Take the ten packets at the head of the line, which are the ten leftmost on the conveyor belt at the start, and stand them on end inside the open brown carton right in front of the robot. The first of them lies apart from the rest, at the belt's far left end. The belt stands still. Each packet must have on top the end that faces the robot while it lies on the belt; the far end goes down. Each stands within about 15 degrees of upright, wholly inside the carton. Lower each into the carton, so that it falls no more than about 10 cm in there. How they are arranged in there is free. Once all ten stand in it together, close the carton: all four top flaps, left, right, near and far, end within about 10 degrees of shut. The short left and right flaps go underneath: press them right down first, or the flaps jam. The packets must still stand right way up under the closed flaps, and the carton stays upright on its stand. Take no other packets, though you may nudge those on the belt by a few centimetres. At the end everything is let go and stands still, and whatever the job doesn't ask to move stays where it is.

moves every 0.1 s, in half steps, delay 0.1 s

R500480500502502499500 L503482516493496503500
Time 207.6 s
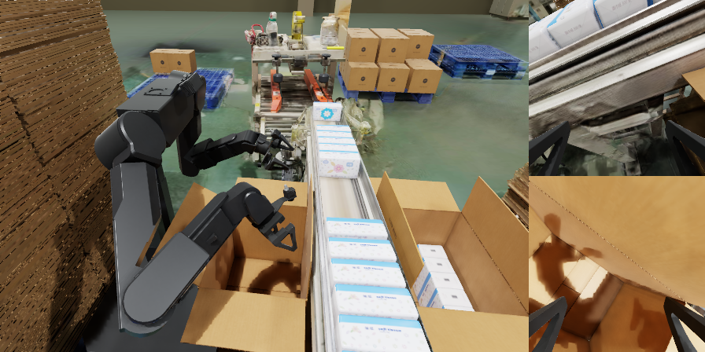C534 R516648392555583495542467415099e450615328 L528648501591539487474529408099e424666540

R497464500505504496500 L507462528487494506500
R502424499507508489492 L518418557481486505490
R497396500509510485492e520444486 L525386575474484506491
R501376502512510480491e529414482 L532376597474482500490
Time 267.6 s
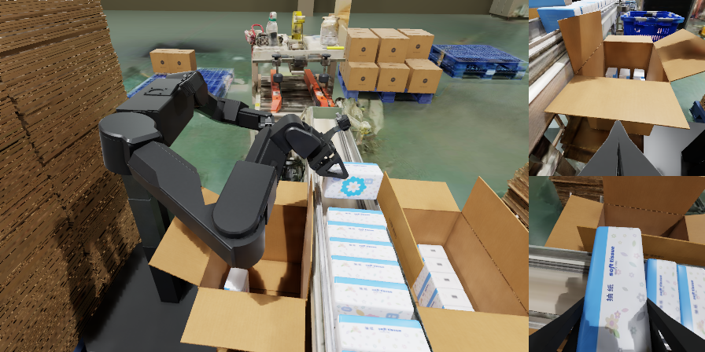C534 R551601411575566502508495400056e488585345 L506641489502526403400500498000e452624586

R366456528491436508490
R367458530493436508490
R371468532493436511490
R378476527492438512490e446474464
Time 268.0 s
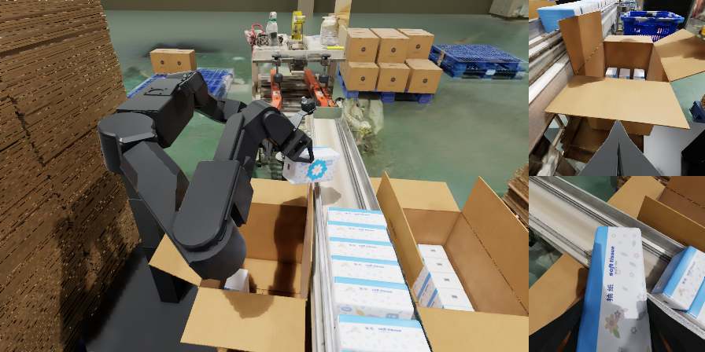C534 R526595419558575532553495416056e476580334 L506641489502526403400500498000e452624586

R396516514486440514490e449476469
R418544500478442510490
R463586483476460514490
R504610473476478512490e491514495
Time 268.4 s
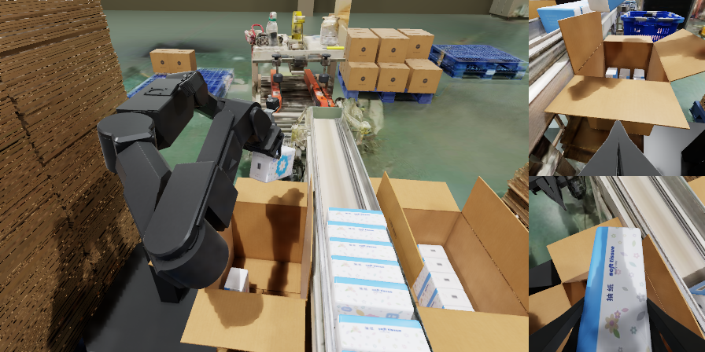C534 R505600424531584545586495449056e468578329 L506641489502526403400500498000e452624586

R523598468482494509490e492502496
R528568467485502504490
R521530478492502499490
R510514484494504499490
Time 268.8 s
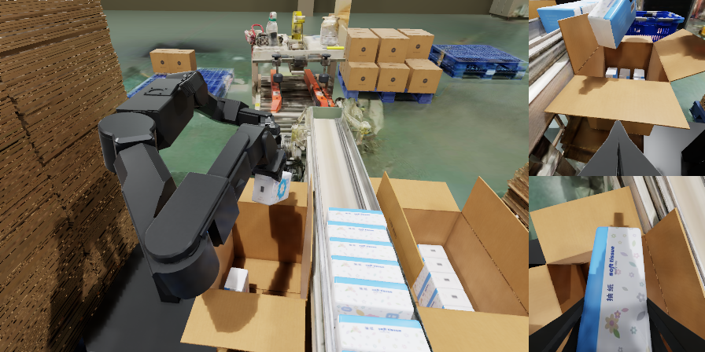C534 R507616421523589539591495458056e468580329 L506641489502526403400500498000e452624586

R506504488
R504502489
R504504489
R504504489
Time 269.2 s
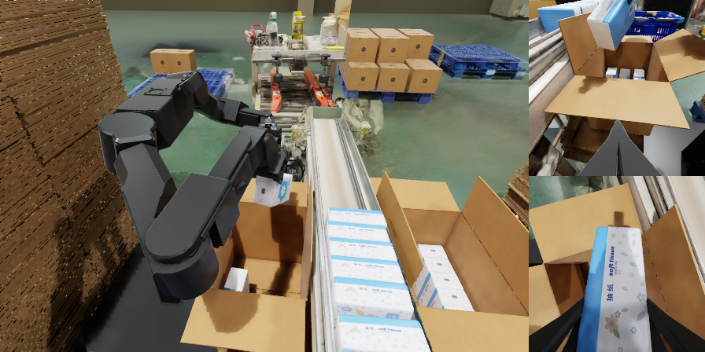C534 R507617421523590538590495458056e468580329 L506641489502526403400500498000e452624586

R502502490
R501502494
hold
hold
